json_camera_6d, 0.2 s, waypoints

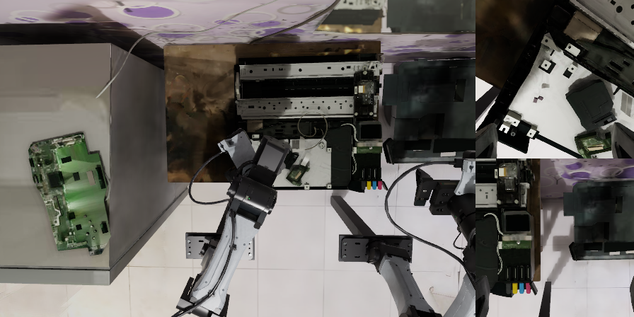R 424 32 776, 5 -57 82, 100 0 -6, 98. L 40 10 921, 2 -26 96, 82 -54 -16, 81. Camera 1118, -7 12 -99
{"right": {"position": [0.424, 0.032, 0.776], "rotation": [-0.034, -0.821, -0.570, 0.998, 0.002, -0.063], "gripper": 0.098}, "left": {"position": [0.040, 0.010, 0.921], "rotation": [-0.568, -0.797, -0.208, 0.823, -0.544, -0.164], "gripper": 0.081}}

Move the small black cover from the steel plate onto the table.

{"right": {"position": [0.424, 0.032, 0.776], "rotation": [-0.034, -0.821, -0.570, 0.998, 0.002, -0.063], "gripper": 0.098}, "left": {"position": [0.117, -0.002, 0.973], "rotation": [-0.864, -0.504, 0.008, 0.499, -0.857, -0.125], "gripper": 0.080}}
